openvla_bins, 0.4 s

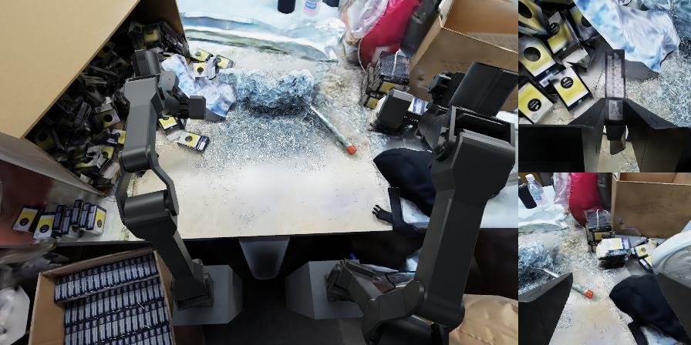R 336 -121 544, 30 -42 86, 92 35 -15, 85. L -234 -182 786, 3 -11 99, 100 6 -2, 17. Camera 770, 1 -42 -91

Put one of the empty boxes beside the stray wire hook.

139 129 123 129 131 135 253 128 125 122 128 128 128 45
